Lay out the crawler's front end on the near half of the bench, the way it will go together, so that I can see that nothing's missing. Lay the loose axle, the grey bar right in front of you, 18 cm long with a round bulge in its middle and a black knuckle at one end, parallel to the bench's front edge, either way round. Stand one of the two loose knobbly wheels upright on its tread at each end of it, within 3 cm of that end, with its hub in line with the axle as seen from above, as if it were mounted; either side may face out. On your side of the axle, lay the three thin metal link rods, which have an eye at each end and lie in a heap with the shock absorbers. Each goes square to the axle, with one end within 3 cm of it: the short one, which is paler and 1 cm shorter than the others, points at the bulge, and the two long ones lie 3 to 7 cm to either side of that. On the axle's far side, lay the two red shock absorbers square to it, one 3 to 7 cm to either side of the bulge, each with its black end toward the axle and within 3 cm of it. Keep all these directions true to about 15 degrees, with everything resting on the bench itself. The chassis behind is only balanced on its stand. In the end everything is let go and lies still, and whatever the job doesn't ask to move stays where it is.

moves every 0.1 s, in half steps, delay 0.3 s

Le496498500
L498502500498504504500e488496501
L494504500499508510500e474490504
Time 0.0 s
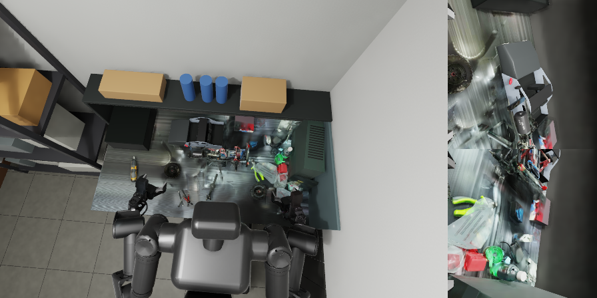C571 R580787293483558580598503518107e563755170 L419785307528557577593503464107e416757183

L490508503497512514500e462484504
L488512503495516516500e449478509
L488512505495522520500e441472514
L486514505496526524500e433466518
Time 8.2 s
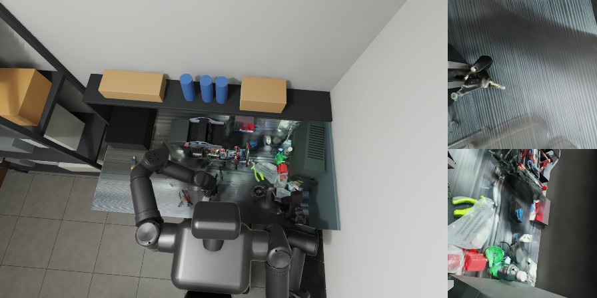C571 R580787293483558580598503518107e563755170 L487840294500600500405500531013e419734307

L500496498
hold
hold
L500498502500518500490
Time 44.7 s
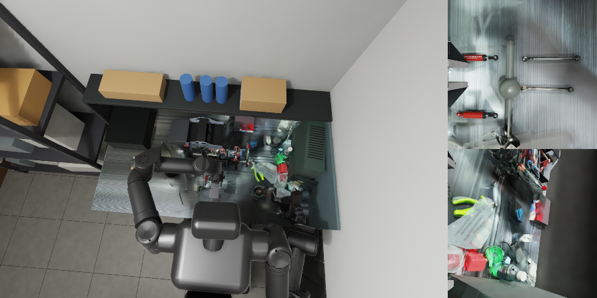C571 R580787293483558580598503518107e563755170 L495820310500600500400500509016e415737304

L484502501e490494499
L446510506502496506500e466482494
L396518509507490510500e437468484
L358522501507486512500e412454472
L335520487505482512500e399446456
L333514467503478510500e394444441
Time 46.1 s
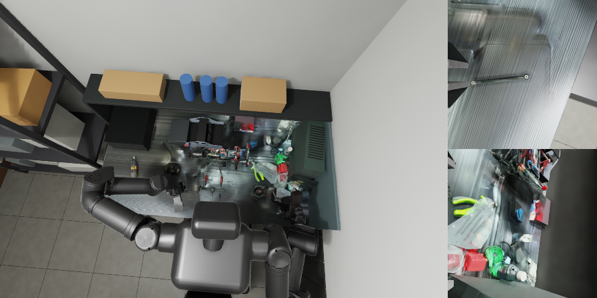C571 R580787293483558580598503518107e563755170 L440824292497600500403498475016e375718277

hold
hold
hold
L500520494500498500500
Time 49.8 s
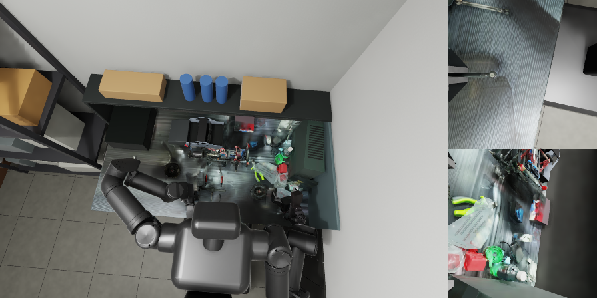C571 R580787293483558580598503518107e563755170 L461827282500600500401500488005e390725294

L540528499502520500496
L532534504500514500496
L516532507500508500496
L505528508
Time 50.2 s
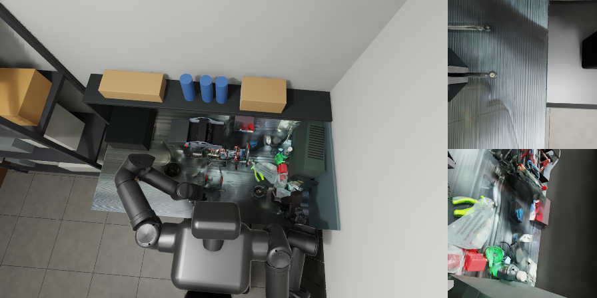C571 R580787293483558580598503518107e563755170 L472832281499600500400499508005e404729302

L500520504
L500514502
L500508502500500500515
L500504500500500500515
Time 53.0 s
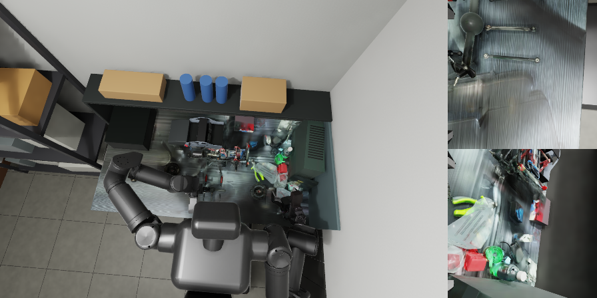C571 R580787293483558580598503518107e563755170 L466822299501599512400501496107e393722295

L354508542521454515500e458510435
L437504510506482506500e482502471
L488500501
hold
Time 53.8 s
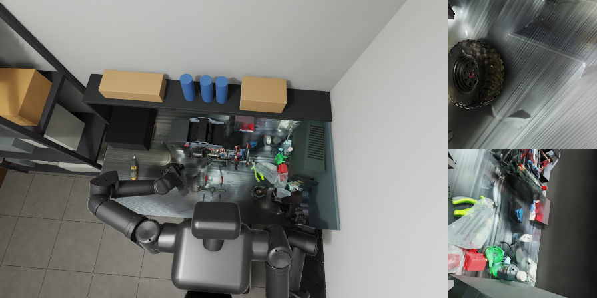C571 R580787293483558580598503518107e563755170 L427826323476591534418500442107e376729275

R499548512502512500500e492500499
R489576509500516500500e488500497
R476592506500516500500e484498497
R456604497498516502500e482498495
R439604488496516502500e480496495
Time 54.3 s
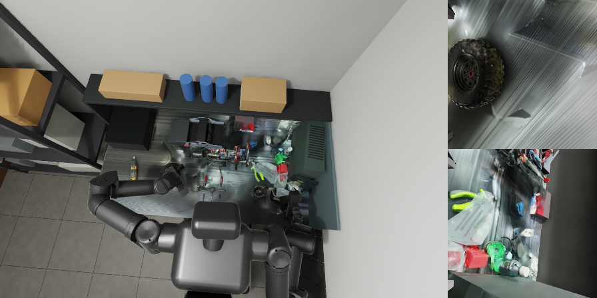C571 R581793296489556582599501512107e562755170 L427826323476591534418500442107e376729275

R424598479496514502500e480494493
R416586471496512502500e480494493
R416570467496510502500e482492493
R430550471498506502500e486494495
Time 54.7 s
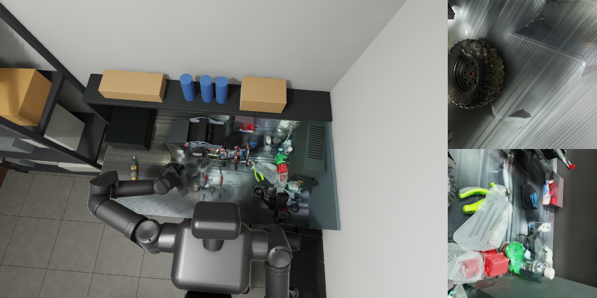C571 R575810296500556583600500500107e559755169 L427826323476591534418500442107e376729275

R453530481e492496497
R479514489e496498498
R496504496
hold
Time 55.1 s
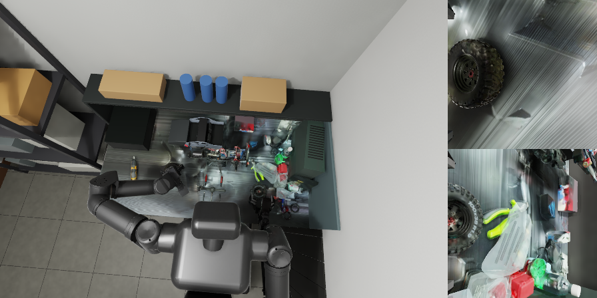C571 R560823291506556582600499493107e556753168 L427826323476591534418500442107e376729275

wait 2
R502514504 L495518508
R507526508 L489536519
R505534522e542528527 L485544519
R504540530e554534535 L487542519
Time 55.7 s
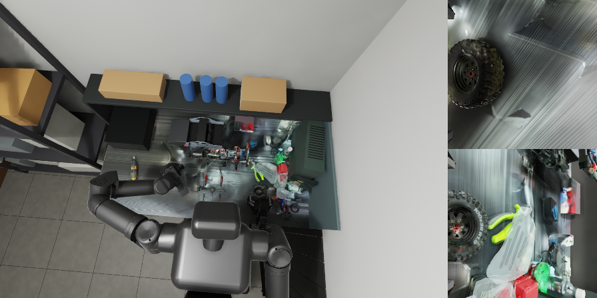C571 R558825290506557582600500493107e556753168 L427826323476591534418500442107e376729275

R500538534 L489540517
R500534534 L491538515
R500524532e536526536 L491532511
R500518528e546520533 L492528507
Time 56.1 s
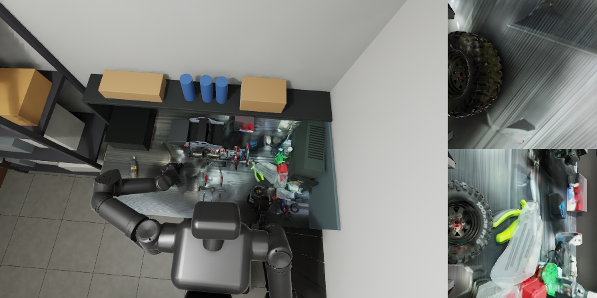C571 R559833293507557582600500492107e562759173 L424834328476591534419500442107e379732278

R500514524 L496522506
R499512522 L498520504
R499506514500500500460 L500512502500500502460
R498502506500500500460e517502509 L500506498500500502460
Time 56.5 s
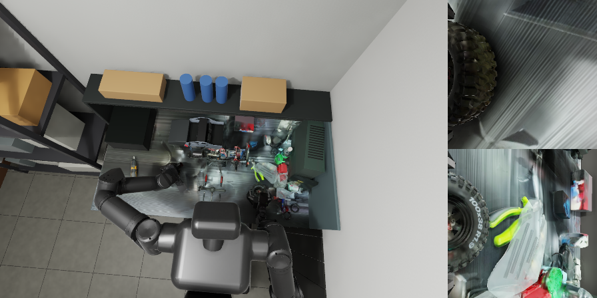C571 R560838299506557582600500492107e567764179 L422840330476591534419500442107e381734279

R500500500500500500460e516498505 L500502498500500500460
R500502500498498500460 L500504498500500500460
R500504500498500500460 L500504500500500500460
R500502500500500500460 L500504500500500500460
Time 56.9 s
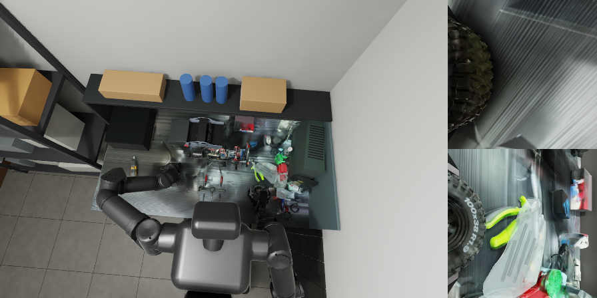C571 R560839301507557582600500492096e569765181 L422842331475591534419500442093e382735280

R488488501 L509488491
R476474500 L519472485
R440452496495504514490 L550454467497498488490
R414438496490508527490e491494491 L573444451496492476490
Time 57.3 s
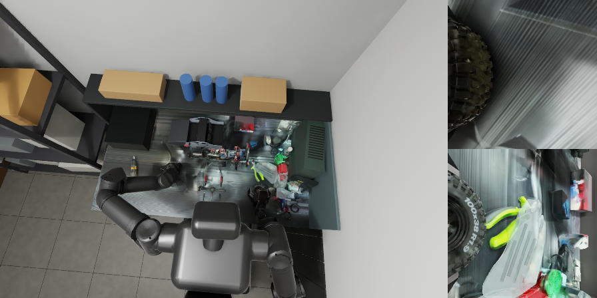C571 R559839301507557582600500492095e569765181 L422842331475591534419500441093e381735280

R402430498488512533490e488500497 L583438444496490472490
R402430498488510531490 L582438443494490472490
R440454504495506518490 L550464465495496482490
R482478507502502506490 L517488489
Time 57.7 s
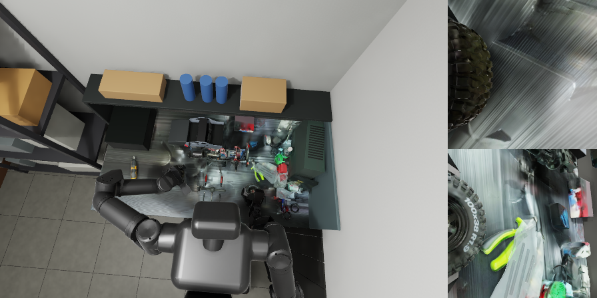C571 R547831299503564577598511486095e567764180 L433832323483593532422507438093e379733278

R500496504e508500503
R500496504
hold
hold
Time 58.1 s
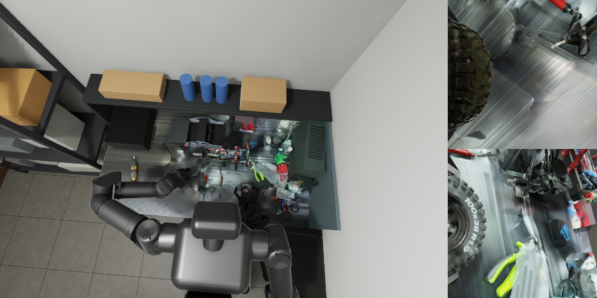C571 R537824299499567574596521482095e563765179 L441826317492595529424513436093e377732275

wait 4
R492502499493506514490 L506502496497494488490
R486504497486512527490 L513502491494490476490
R490500503486516529490e493512514 L513502489492488472490
R492500505484518529490e505514518 L513502489490488471490
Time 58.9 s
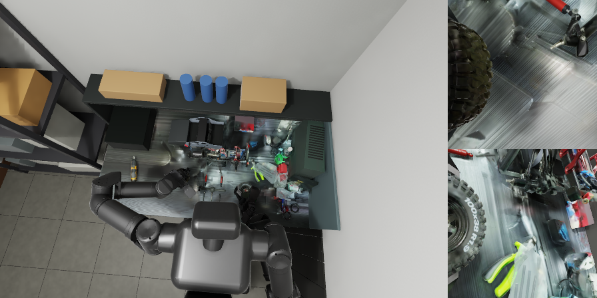C571 R536824299498568574595523481095e564765180 L442826317494596528425514435093e377732275

R492506503484516527490 L513500491490488473490
R490506503484516527490 L510502493490486475490
R490506501482518527490e495516518 L511502491488488473490
R490504503482518525490e507516522 L509502491488488473490
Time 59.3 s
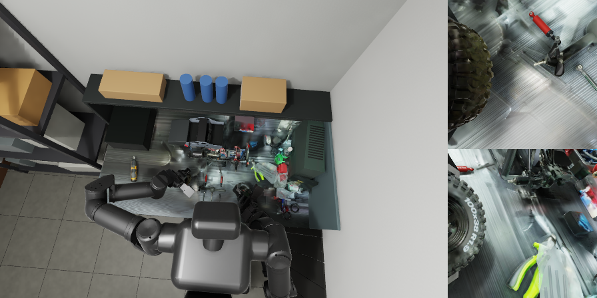C571 R533825298490575566585541467095e562768182 L445827314512597522435525428093e374730270

R490506501479516523490 L508502493488488475490
R488506501480518525490 L507504491488488475490
R488506503480520525490e501512520 L508504493486488475490
R488506501480520525490e515512521 L509506491484488475490
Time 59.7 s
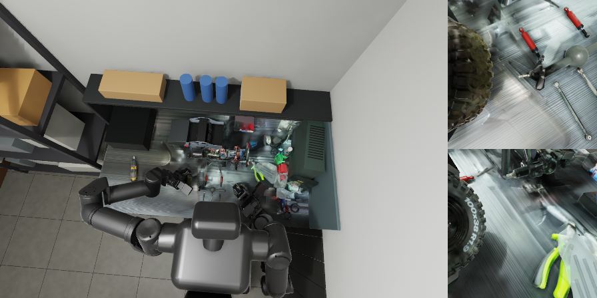C571 R529826298481581556571550451095e559770186 L449827312531594515447530421093e371728266

R484506499479516521490 L510504493486488475490
R482506499477516522490 L507504491484490475490
R484504503477520524490e501512522 L507506491482490475490
R488504503477522524490e515510521 L509506491484490477490
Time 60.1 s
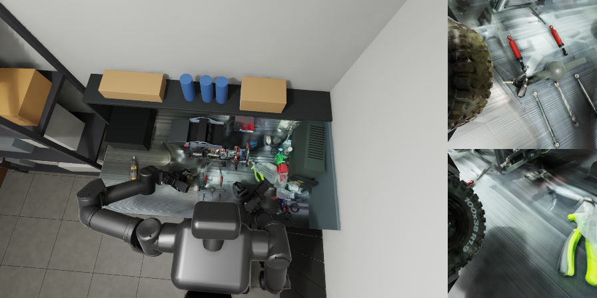C571 R527827298474584547554553435095e558773189 L452827310546588509459531414093e370727264

R484506497477516520490 L513506489482490477490
R482506499475516520490 L513506489480490475490
R480504501475520522490 L511506489482492475490
R484504503475522520490e507510522 L511508487480492477490
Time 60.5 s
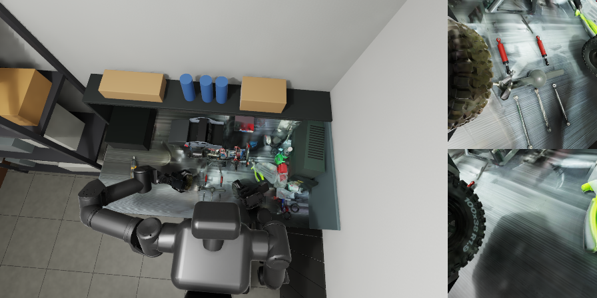C571 R524828297464587535533546418095e557776194 L455827307564577503472526408093e371729264

R484504501473520518490e520510525 L511508487478492477490
R484504499473516516490 L513508485480494475490
R480502501475518518490 L511508485480496475490
R482502501473520518490e496510526 L511508485478496477490
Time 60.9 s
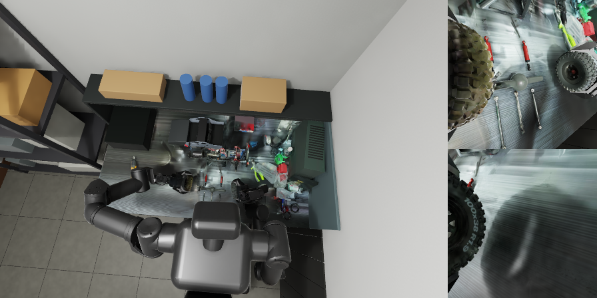C571 R520829296456586525515535407095e554778197 L458827305575566498481518403093e373732266

R484504501473520516490e510510529 L511510489481496481490
R484506501473516514490 L513512487483496483490
R482510501481510509490 L513516491489498491490
R482512505490506505490e515506519 L512522493
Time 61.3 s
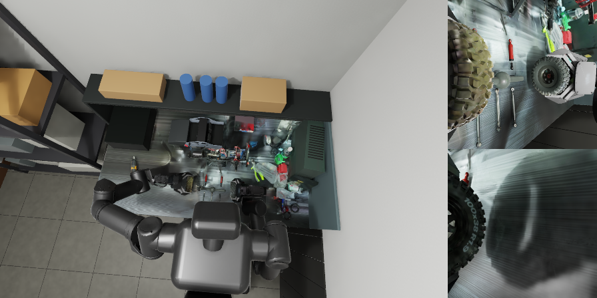C571 R517830296447584512497513401095e553780203 L461827303587548492488505401093e377739269

R486514503e535502514 L508516497
R492514501 L504512500
R494512500 L502510500
R496510500e535498508 L502508500
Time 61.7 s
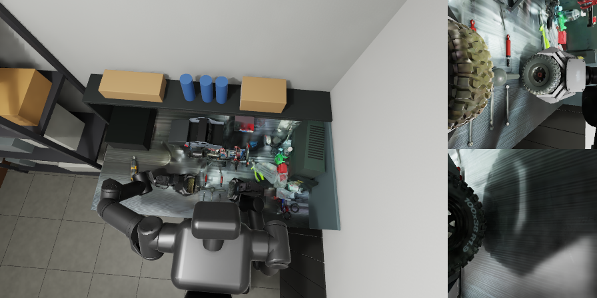C571 R514833296443582506489500401095e554782208 L464830301590542490489500401093e380744270

R498504502502500502514e535498508 L502504500500500500515
R500502500502498500513 L502502502500500500515
R500500500500500500511 L502502502500500500513
R500500498500500500505 L500502500500500500505
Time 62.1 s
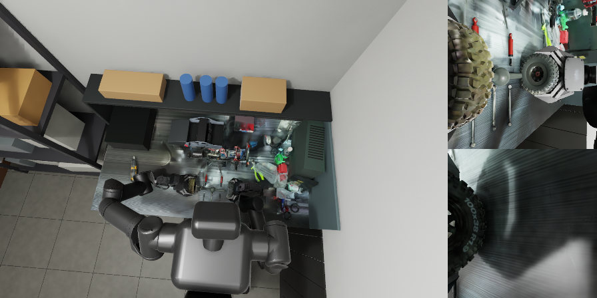C571 R513835296443582506489499401095e558782209 L464832301590542490489500401093e381746270

L500502500
L500502500
hold
R508478499 L488484503
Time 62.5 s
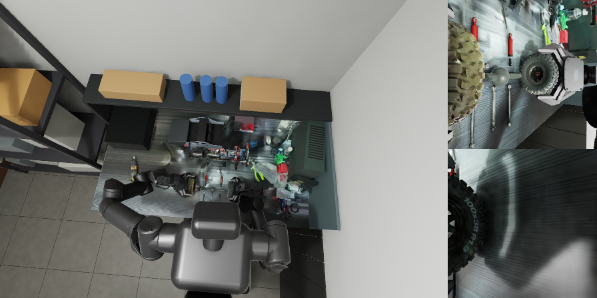C571 R513835296443582506489500401107e560782209 L464832301590542490489500401107e381746271

R514456499 L478468503
R524430500e542494505 L462446506
R530412498e557494512 L456430507
R532398502 L449420509
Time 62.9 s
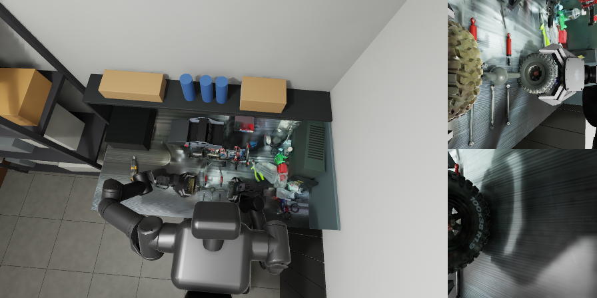C571 R513832296442582505490499401107e561781209 L463830301590542490489500401107e380744270

R530394502 L449416509
R520436503e583478541 L470450508
R506480504e533490518 L492486505
hold
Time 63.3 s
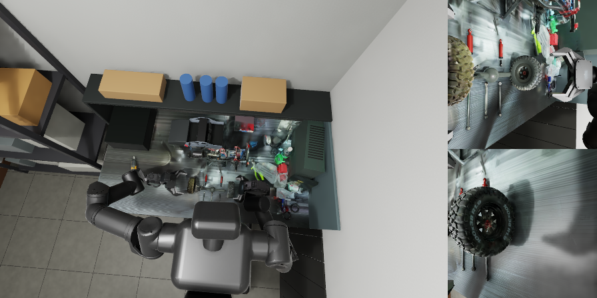C571 R519814295442581505488498401107e572780212 L454815302590542489489499401107e373734264

hold
hold
hold
hold
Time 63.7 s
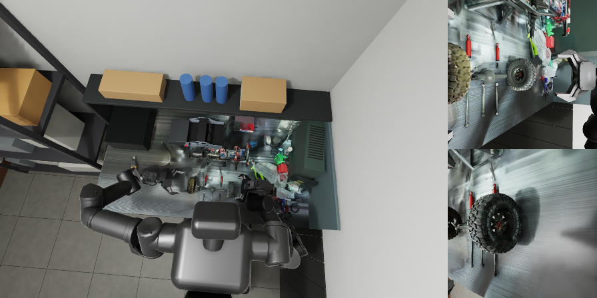C571 R521809295443582506489500401107e581777216 L451811303590542490489500401107e370730261

hold
hold
hold
hold
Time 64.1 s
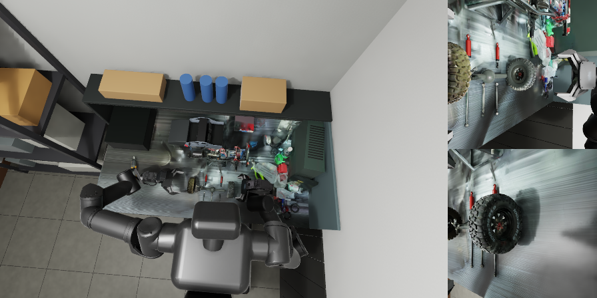C571 R521809295443582506489500401107e581777217 L451811303590542490489500401107e370730261

hold
hold
hold
hold
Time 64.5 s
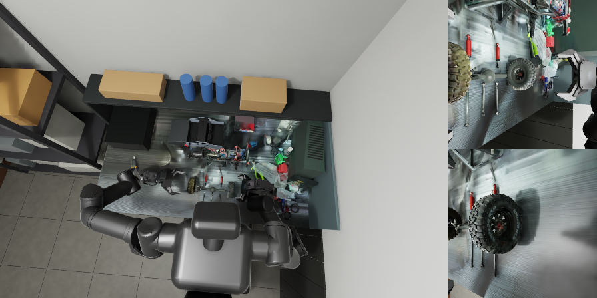C571 R521809295443582506489500401107e581777217 L451811303590542490489500401107e370730261

hold
hold
hold
hold
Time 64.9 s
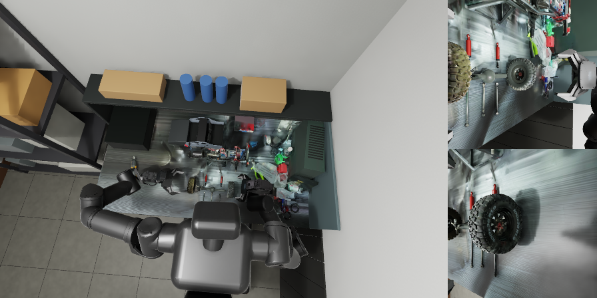C571 R521809295443582506489500401107e581777217 L451811303590542490489500401107e370730261

done
